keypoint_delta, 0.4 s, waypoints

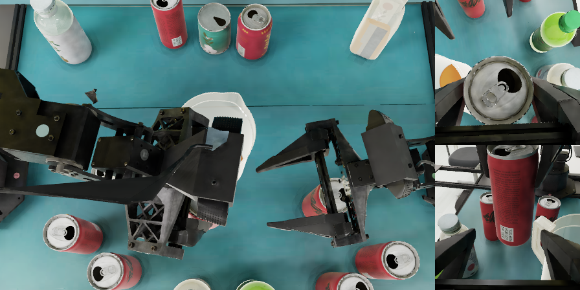R 61 537 92, -97 20 -16, -17 -1 99, 64. L -12 506 84, 53 84 -10, -18 -1 -98, 54. Camera 807, -1 96 28, 100 1 0

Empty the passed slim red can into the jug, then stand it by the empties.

R500500500501500495499500504 L509492499511495509507495487
